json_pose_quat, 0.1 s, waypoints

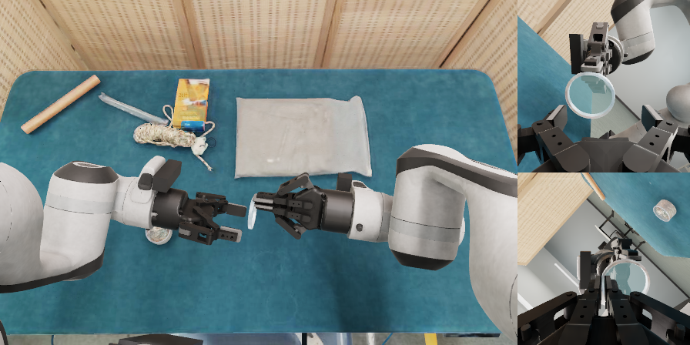R 359 43 237, 2 100 -8, -72 -4 -69, 4. L 316 81 221, -3 -100 -9, -67 -5 74, 85. Camera 164 23 869, 37 6 -93, 15 -99 0
{"right": {"position": [0.359, 0.043, 0.237], "rotation": [0.626, -0.674, 0.294, 0.260], "gripper": 0.004}, "left": {"position": [0.316, 0.081, 0.221], "rotation": [0.633, 0.685, -0.276, 0.233], "gripper": 0.085}}

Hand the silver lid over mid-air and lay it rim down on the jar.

{"right": {"position": [0.350, 0.037, 0.251], "rotation": [0.653, -0.653, 0.273, 0.269], "gripper": 0.000}, "left": {"position": [0.326, 0.066, 0.233], "rotation": [0.653, 0.654, -0.269, 0.271]}}
